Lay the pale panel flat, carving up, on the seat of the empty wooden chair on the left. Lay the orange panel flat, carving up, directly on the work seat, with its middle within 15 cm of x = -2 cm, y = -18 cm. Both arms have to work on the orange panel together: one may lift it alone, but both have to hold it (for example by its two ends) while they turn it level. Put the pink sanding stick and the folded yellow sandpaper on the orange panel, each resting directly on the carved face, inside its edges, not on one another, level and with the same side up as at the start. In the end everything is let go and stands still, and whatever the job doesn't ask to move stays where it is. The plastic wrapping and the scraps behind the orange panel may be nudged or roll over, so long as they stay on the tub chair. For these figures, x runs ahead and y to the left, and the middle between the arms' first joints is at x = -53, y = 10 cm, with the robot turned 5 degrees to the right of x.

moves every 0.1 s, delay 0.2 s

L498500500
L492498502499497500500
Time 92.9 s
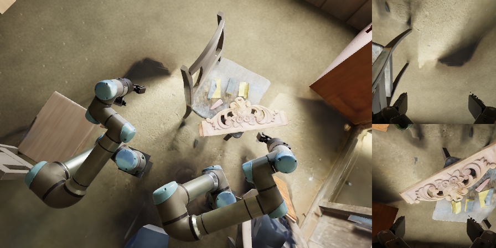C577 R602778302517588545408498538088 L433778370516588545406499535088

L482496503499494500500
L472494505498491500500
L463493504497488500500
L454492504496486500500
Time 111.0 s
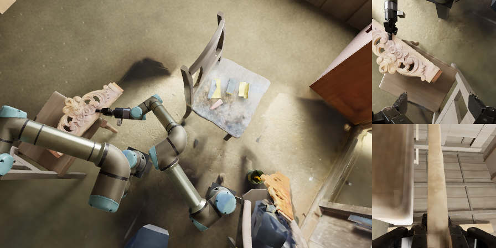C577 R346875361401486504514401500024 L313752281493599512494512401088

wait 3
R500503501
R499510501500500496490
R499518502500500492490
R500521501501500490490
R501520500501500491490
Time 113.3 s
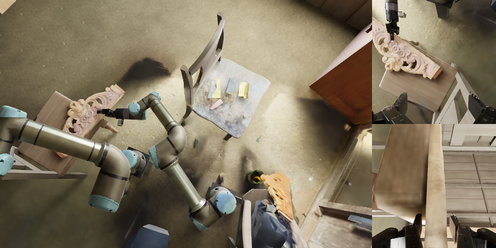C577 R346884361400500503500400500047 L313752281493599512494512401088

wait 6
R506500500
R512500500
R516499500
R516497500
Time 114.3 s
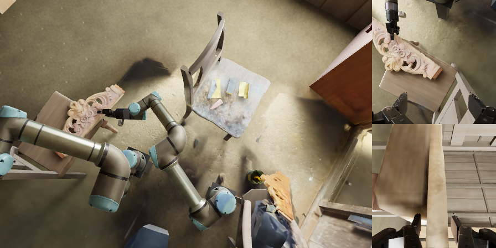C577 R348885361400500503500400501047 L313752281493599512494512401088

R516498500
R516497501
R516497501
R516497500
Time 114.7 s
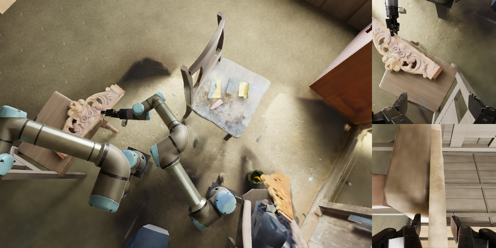C577 R354885361400500503500400501047 L313752281493599512494512401088

R511498500
R511497500
R512496501
R520483494500501500500
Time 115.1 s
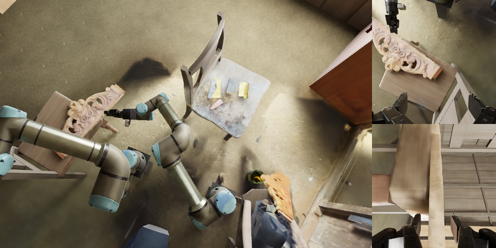C577 R358885361400500503500400501047 L313752281493599512494512401088

R524470488500502500500
R530458483501503500500
R533456483501504500500
R534455482501504500500
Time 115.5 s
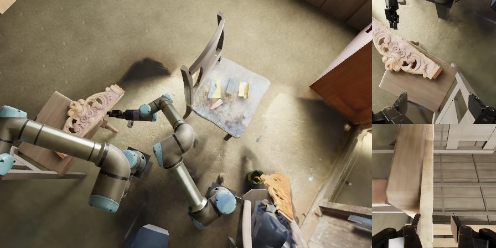C577 R367876357400500505500400501047 L313752281493599512494512401088

R534454481500504500500
R534454482500503500500
R534455481500503500500
R534455481501503500500
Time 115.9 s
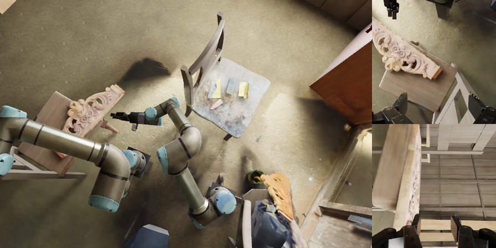C577 R379860349401501510500400501047 L313752281493599512494512401088

R534455480501504501500
R534455482501504501500
R534456481500504500500
R532458482500503500500
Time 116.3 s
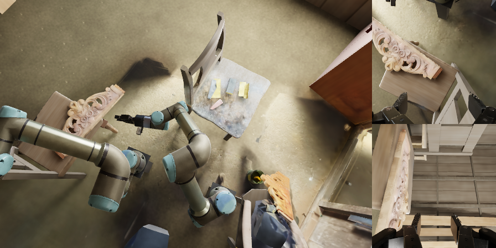C577 R391845342401500514500400500047 L313752281493599512494512401088

R531461482500503500500
R519477490
R508490496
hold
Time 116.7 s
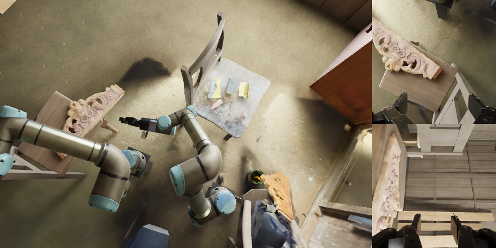C577 R402831335402500518500400500047 L313752281493599512494512401088

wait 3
R502498501
R509488507502499501500
R520474515504499503500
R533459522506499505500
R545449525508499506500
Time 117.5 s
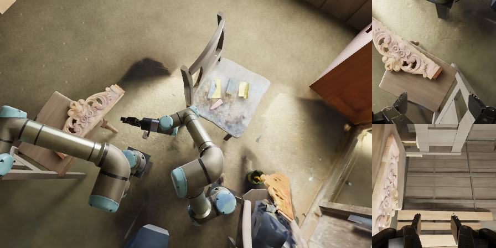C577 R405827338401499517501400498047 L313752281493599512494512401088

R558442526510498505500
R569438526512497503500
R579438522514497500500
R587442517515498497500
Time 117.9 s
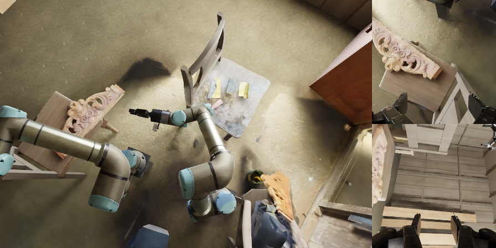C577 R425808347401491514507401487047 L313752281493599512494512401088

R595448511516499493500
R601456506516500488500
R605466500516502483500
R608477496515505478500
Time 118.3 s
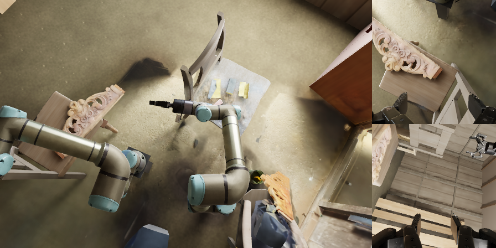C577 R459788350401497511499405468047 L313752281493599512494512401088

R611488492512508473500
R614496489509511469500
R616502485506515467500
R618506482504519465500
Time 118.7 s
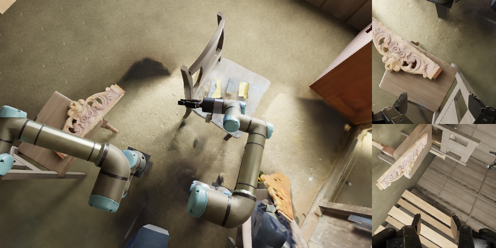C577 R500782347406527520467417456047 L313752281493599512494512401088

R619507477501523465500
R619505472498526465500
R616502465496529467500
R610498460494530469500
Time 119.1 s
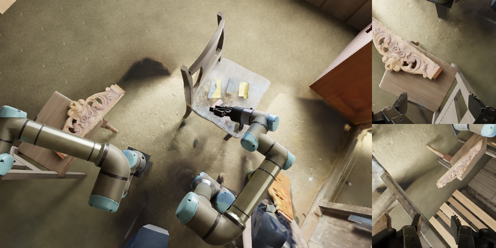C577 R543785337436564543424442471047 L313752281493599512494512401088

R601495455494530471500
R590491452494529474500
R577488451495527478500
R563487454495524482500
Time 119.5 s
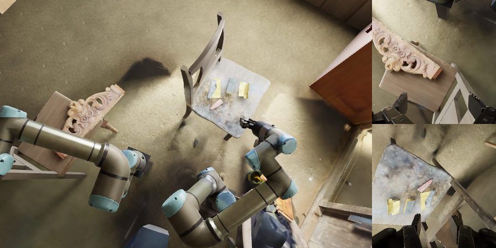C577 R581783320482584552404475508047 L313752281493599512494512401088

R548488460496520485500
R534490469497515489500
R520493481498509493500
R508497492499504497500
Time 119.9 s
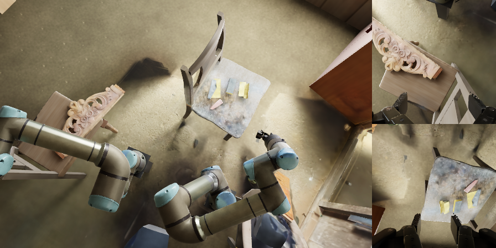C577 R600779304513587547406496535047 L313752281493599512494512401088

R501498498
hold
hold
hold
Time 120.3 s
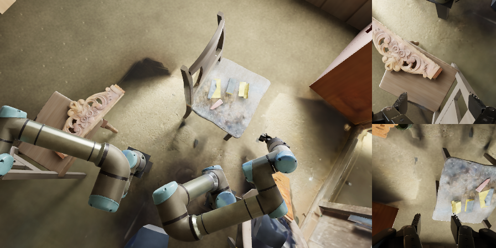C577 R602778302517588545408498538047 L313752281493599512494512401088

R503502499500501500500
R513508495500505501500
R527517487500511503500
R541527478500517505500
R551535469501523506500
R558542460501527507500
R561548449502531508500
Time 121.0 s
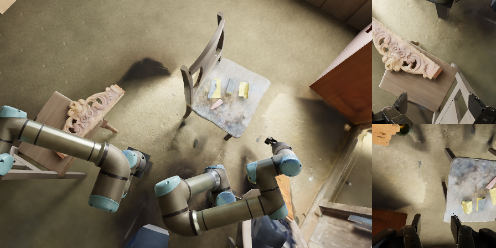C577 R615787295521588542417494555047 L313752281493599512494512401088

R560553438502534508500
R556557428503537509500
R548560420503538509500
R539562414504539509500
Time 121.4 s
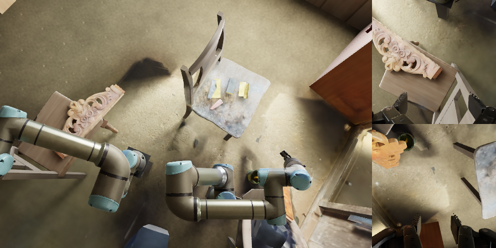C577 R636805272528590534448485584047 L313752281493599512494512401088

R528561412505539508500
R518560413506539508500
R507557417506538507500
R498554424506537506500
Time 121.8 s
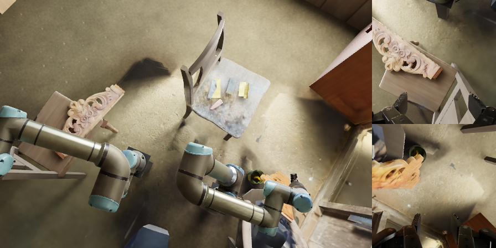C577 R647827240533591524496476597047 L313752281493599512494512401088

R491549432506534505500
R487544441506530505500
R486537452505526504500
R486530463504521503500
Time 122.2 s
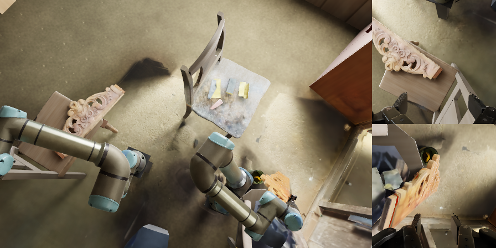C577 R643846214536592516540469587047 L313752281493599512494512401088

R488522474503516502500
R492514484502510501500
R497506493501505501500
R499502498
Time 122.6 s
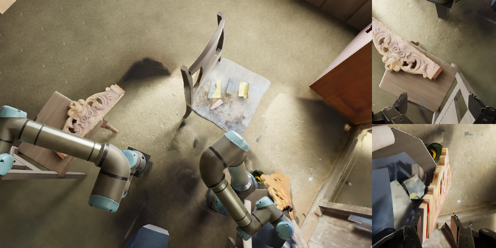C577 R639855203536592512559467574047 L313752281493599512494512401088

hold
hold
hold
R500501500
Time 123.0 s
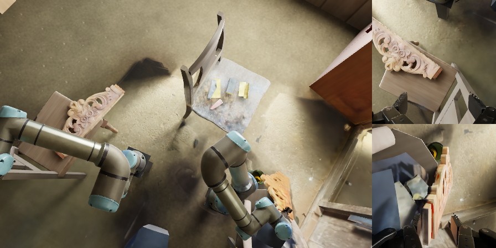C577 R638855203536593512560467573047 L313752281493599512494512401088

R501502500
R501503500
R502503500499499500500
R502503500
R502503500
R501503500500500501500
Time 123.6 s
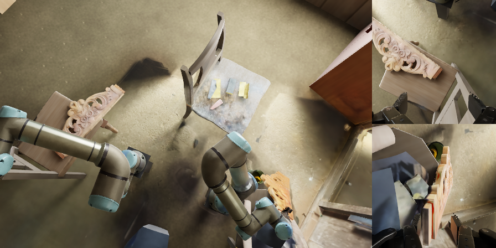C577 R639856202536593511559468574047 L313752281493599512494512401088

R501503500
R501502500
R502502500499500501500
R502502500
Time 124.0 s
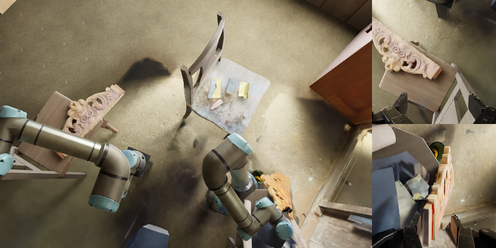C577 R639857202535593511560469574047 L313752281493599512494512401088

R502503500
R502502499499499500500
R502502500
R501503500
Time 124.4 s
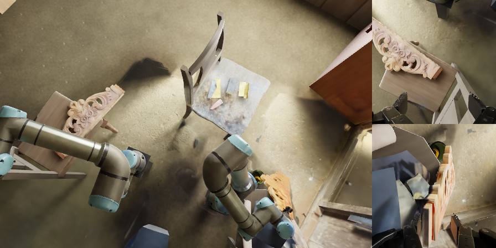C577 R640858202534593510560470574047 L313752281493599512494512401088

R501503500
R501503500499500501500
R501503500
R501503500
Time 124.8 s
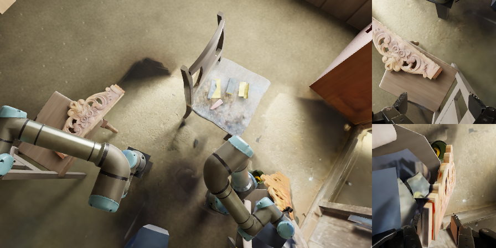C577 R641859202534593510559471575047 L313752281493599512494512401088

R502503499
R501503500499500501500
R501503500
R501503500
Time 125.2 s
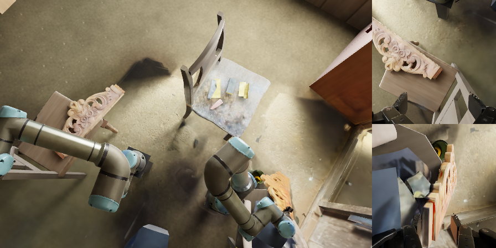C577 R641859202533594509559472575047 L313752281493599512494512401088

R502502500
R502502500
R501502500499499501500
R501503499
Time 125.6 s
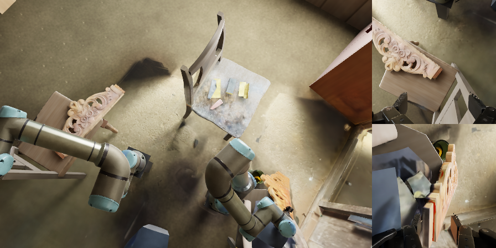C577 R642860202533594508560473576047 L313752281493599512494512401088

R502502499
R502502499
R502502500499500501500
R502502500
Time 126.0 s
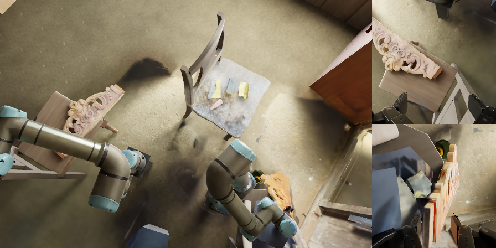C577 R642861202532595508559474576047 L313752281493599512494512401088

R502503500
R502502499
R502502500
R501502500499500501500
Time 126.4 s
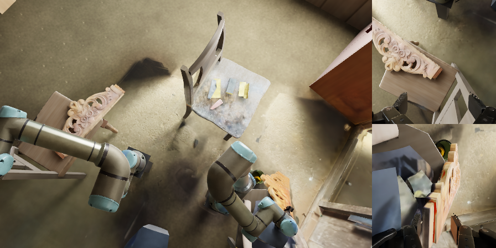C577 R643862201531595507559475577047 L313752281493599512494512401088

R501503500
R502503500
R502502500
R502502500499499500500
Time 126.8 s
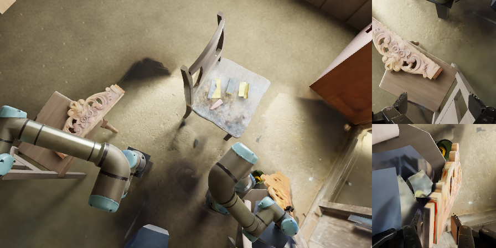C577 R643863201530595506560476577047 L313752281493599512494512401088

R502502499
R502503500
R501503500499500501500
R501503500
